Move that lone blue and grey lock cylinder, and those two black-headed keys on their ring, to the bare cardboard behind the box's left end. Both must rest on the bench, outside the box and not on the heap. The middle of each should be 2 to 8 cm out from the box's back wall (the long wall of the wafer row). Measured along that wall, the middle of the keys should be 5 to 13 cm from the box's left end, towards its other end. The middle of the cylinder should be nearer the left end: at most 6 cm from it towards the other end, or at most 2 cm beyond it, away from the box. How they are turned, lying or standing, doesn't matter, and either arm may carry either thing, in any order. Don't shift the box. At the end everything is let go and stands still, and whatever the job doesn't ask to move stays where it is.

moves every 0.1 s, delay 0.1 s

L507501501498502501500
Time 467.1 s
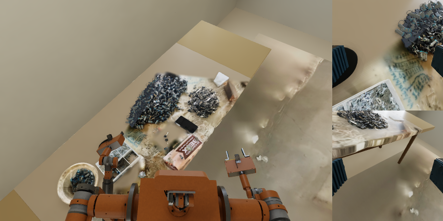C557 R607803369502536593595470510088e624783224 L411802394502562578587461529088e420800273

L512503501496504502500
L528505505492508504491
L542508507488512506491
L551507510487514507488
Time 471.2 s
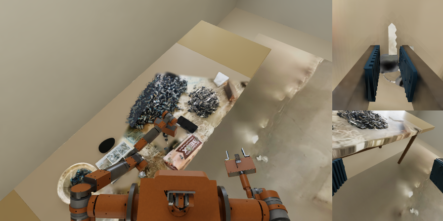C557 R607802369502536593595470510088e624783224 L495830409500600500589500454019e450763345

L499501499500500500481
hold
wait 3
L499492500500497500490
L498484499500494500490
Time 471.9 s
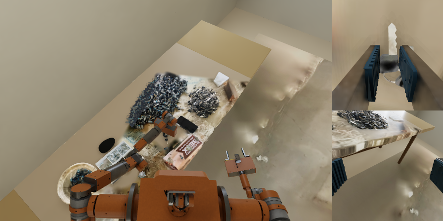C557 R607802369502536593595470510088e624783224 L494830409500600500589500455019e450764344

L497468499500487500490
L495453498500480500490
L482453494500475500490
L469457489500471500490
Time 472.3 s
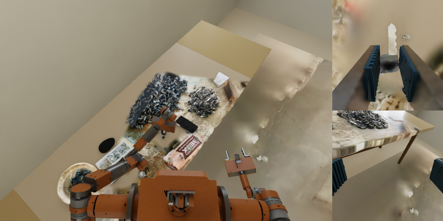C557 R607802369502536593595470510088e624783224 L491815407499600499598501479019e450764344

L458468485501473499490e483516492
L450479481501477499490e477521490
L443486480500477500490
L443489480500476500490
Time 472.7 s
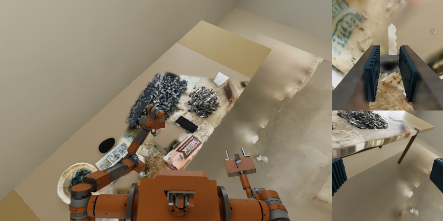C557 R607802369502536593595470510088e624783224 L471802401500600500598500518019e445770341

L444491479500476500490
L444492479500476499490
L443494479501476500490
L442495479501476500490
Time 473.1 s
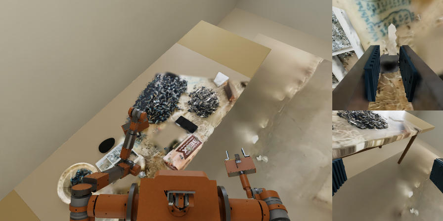C557 R607802369502536593595470510088e624783224 L446797392500600500585500553019e437776336

L442496479500476500490
L442497479500475500490
L442499479500475500490
L442500479500476500490
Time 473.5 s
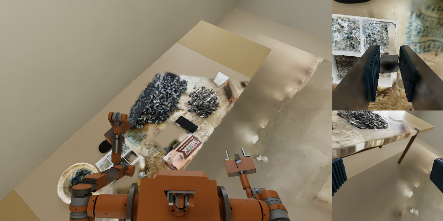C557 R607802369502536593595470510088e624783224 L420796383500600500559500581019e427780333

L442500479500476500490
L442500479500476500490
L451504482500480500490
L460507485500483500490
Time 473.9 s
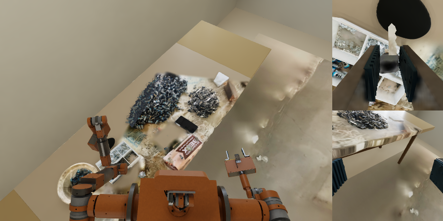C557 R607802369502536593595470510088e624783224 L395796375500600500527500596019e417782331

L474507490500488500490e495502496
L485506494500493500490e500501497
L494503497500497500490
hold
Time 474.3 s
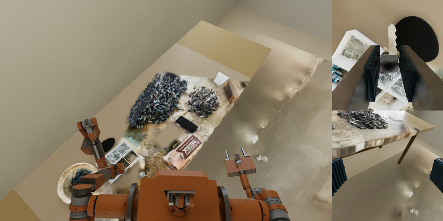C557 R607802369502536593595470510088e624783224 L385799371501600500511500599019e413783329

hold
hold
L502507499500498500490
L503514498500496500490
L506524496500494500490
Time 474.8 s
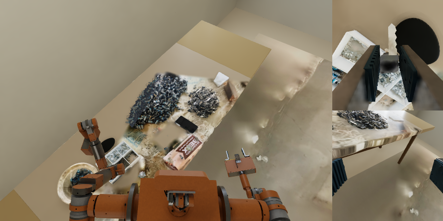C557 R607802369502536593595470510088e624783224 L384801371500600500509500600019e414785328

L507532495500493500490
L503531495500495500490
L497527496500496500490
L492521497
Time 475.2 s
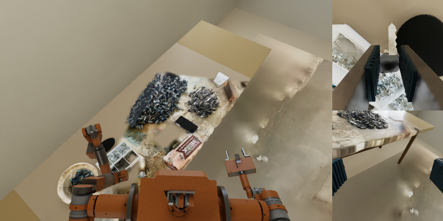C557 R607802369502536593595470510088e624783224 L386813369500600501500499600019e419789320

L488517497
L488515498
L489515499
L490513499
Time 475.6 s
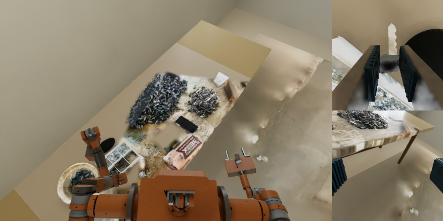C557 R607802369502536593595470510088e624783224 L381820369500600501498499600019e417791316

L492511498
L495509499
L496508500
L498505500
